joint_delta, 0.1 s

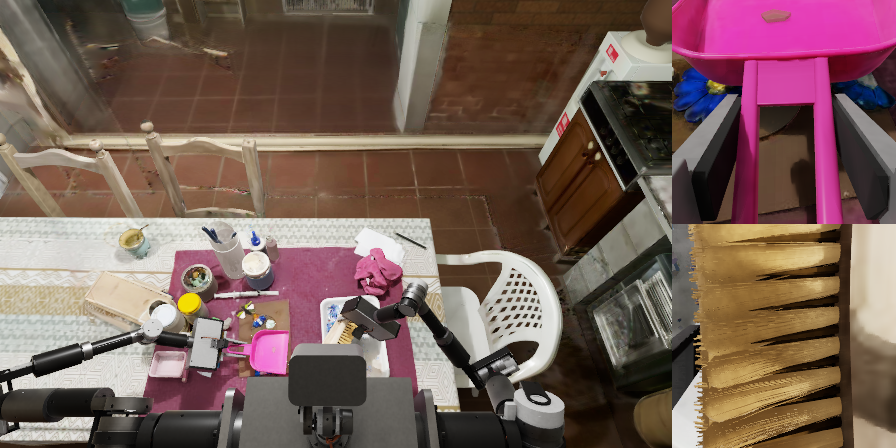R joints 131 -80 -124 -111 51 105 -96, 346 -54 149, 15 48 -87, 37 78 50, 66. L joints -98 -18 150 -122 -114 28 93, 296 290 60, 3 -83 -56, -100 0 -6, 32. Camera -85 -9 1349, 56 0 -83, 0 -100 0

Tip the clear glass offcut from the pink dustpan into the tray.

R503504508500510520507489 L504483485500532512463490
